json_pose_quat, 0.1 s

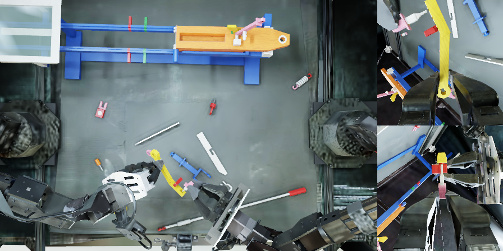R -116 -24 219, 51 81 -27, -49 54 68, 7. L -67 57 199, 29 -64 -71, -20 69 -70, 11. Camera 10 -13 839, 2 0 -100, 0 -100 0
{"right": {"position": [-0.116, -0.024, 0.219], "rotation": [0.375, -0.088, 0.793, 0.471], "gripper": 0.007}, "left": {"position": [-0.067, 0.057, 0.199], "rotation": [0.097, -0.147, 0.913, -0.368], "gripper": 0.011}}

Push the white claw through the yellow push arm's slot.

{"right": {"position": [-0.115, -0.024, 0.218], "rotation": [0.375, -0.087, 0.793, 0.472], "gripper": 0.000}, "left": {"gripper": 0.000}}
